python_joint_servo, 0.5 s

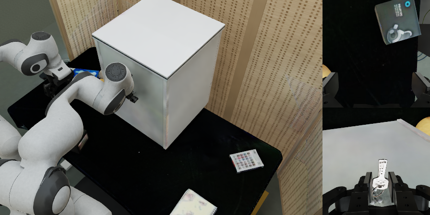R joints 11 -26 9 -142 21 140 145, 462 -48 374, 35 30 -89, -1 95 31, 20. L joints 0 -41 -1 -155 -1 112 44, 320 247 300, -2 0 -100, -100 -2 2, 85. Camera -79 -693 1353, 47 39 -79, 64 -77 0
right.servo_j([0.195, -0.459, 0.157, -2.474, 0.359, 2.437, 2.529])
right.gripper.move(0.020)
left.servo_j([0.004, -0.724, -0.019, -2.697, -0.010, 1.950, 0.766])
left.gripper.move(0.085)

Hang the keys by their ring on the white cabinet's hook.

right.servo_j([0.195, -0.459, 0.157, -2.483, 0.360, 2.441, 2.528])
right.gripper.move(0.000)
